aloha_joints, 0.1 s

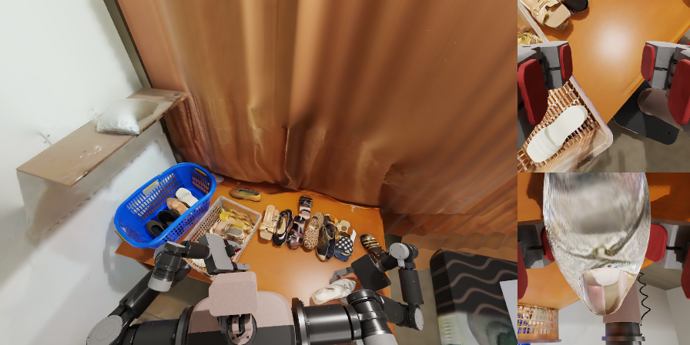R joints -99 43 -61 106 89 -119 -92, 178 -457 25, -12 56 -82, -98 -20 1, 51. L joints -161 -117 144 -117 -60 126 -47, 288 14 289, 22 -40 -89, -94 -33 -9, 80. Camera -85 -70 1268, 67 -2 -74, -7 -100 -4
[-2.807, -2.047, 2.513, -2.037, -1.040, 2.204, -0.818, 0.75, -1.726, 0.752, -1.071, 1.857, 1.556, -2.083, -1.608, 0.48]

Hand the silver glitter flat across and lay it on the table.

[-2.807, -2.047, 2.513, -2.037, -1.040, 2.204, -0.818, 0.76, -1.726, 0.751, -1.071, 1.858, 1.558, -2.083, -1.608, 0.02]
